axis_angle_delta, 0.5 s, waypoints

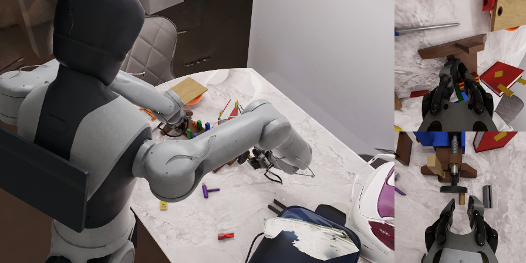R 488 -263 53, 26 67 -70, 96 -23 14, 31. L 513 54 44, 50 10 -86, 83 -36 44, 0. Camera -613 -669 1398, 60 35 -72, 50 -87 0

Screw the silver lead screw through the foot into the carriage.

right position: 0.0 -0.1 -0.1; rotation: -0.26 -0.03 -0.97 0.9; gripper: 0.0
left position: -0.5 -0.4 -0.4; rotation: -0.72 0.64 -0.27 1.1
